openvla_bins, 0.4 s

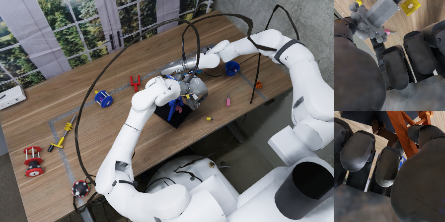R -19 -111 1208, -31 77 55, 78 54 -31, 10, tips -52 -145 231, -53 -162 233, -24 -130 145, -1 -129 144, 15 -131 138. L 131 -28 1045, 0 50 87, 55 -73 41, 20, tips -53 154 220, -54 183 220, -26 152 124, -7 162 127, 13 158 114. Camera 1093, 0 -50 -87

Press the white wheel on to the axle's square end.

128 128 128 128 128 128 0 128 128 128 128 128 128 128 128 128 128 128 128 128 128 128 121 123 131 128 128 128 0 128 128 128 128 128 128 128 128 128 128 128 128 128 128 128
